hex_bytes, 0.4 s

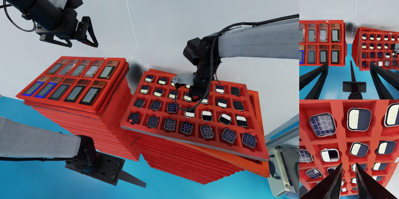R 138 426 338, -9 99 7, 31 -4 95, 31. L -239 157 377, 10 88 46, 97 1 -24, 98. Camera 465, -11 77 62, 99 14 0

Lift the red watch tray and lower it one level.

86380985681D7F678EAFE800800800800800800000
